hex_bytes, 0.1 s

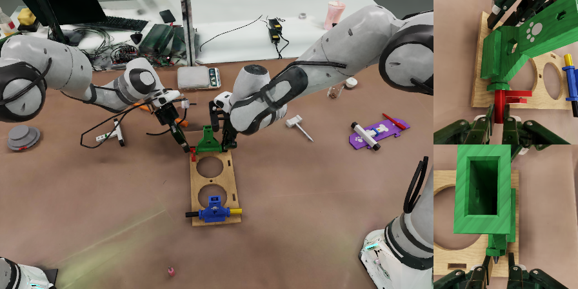R 27 828 643, -25 97 -5, -12 2 99, 24. L -115 821 630, 47 69 -55, 10 -66 -74, 15. Camera 857, 0 79 62, 100 0 0

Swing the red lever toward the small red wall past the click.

7FA7FF803800800800BA9891804842800800800FFF
